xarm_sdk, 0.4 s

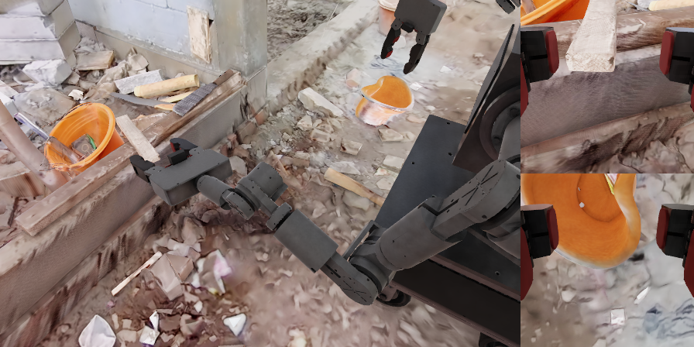R 413 -754 291, 12 -4 -99, 93 -34 13, 106. L 809 305 342, 88 -31 -35, -35 -94 -4, 106. Camera 135 823 1058, 37 -61 -70, -84 -54 2
right.set_servo_cartesian([412.5, -753.9, 290.5, 172.6, -0.1, 70.1])
right.set_gripper_position(850)
left.set_servo_cartesian([809.3, 305.1, 342.3, -172.9, -69.3, -27.1])
left.set_gripper_position(850)

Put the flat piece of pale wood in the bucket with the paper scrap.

right.set_servo_cartesian([412.5, -754.0, 290.5, 172.6, -0.1, 70.1])
right.set_gripper_position(847)
left.set_servo_cartesian([863.3, 297.4, 348.8, -173.2, -67.6, -25.9])
left.set_gripper_position(847)
